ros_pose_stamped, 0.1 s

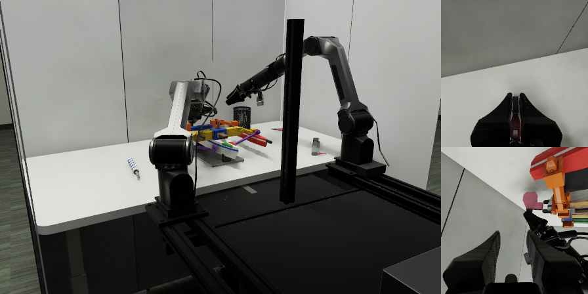R 525 -163 173, 56 62 -56, -80 57 -17, 35. L 589 -20 94, 71 -17 -68, -24 -97 0, 8. Camera -816 626 453, 84 -46 -29, -49 -87 -1
right_pose: {position: {x: 0.5254, y: -0.1634, z: 0.1734}, orientation: {x: -0.439, y: 0.765, z: 0.146, w: 0.447}}
right_gripper: {position: 0.0347}
left_pose: {position: {x: 0.5887, y: -0.0199, z: 0.0935}, orientation: {x: 0.911, y: -0.109, z: 0.395, w: 0.047}}
left_gripper: {position: 0.0077}

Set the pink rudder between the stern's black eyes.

right_pose: {position: {x: 0.5252, y: -0.1633, z: 0.1732}, orientation: {x: -0.439, y: 0.765, z: 0.146, w: 0.447}}
right_gripper: {position: 0.0351}
left_pose: {position: {x: 0.5812, y: -0.0189, z: 0.0935}, orientation: {x: 0.911, y: -0.108, z: 0.396, w: 0.048}}
left_gripper: {position: 0.0000}
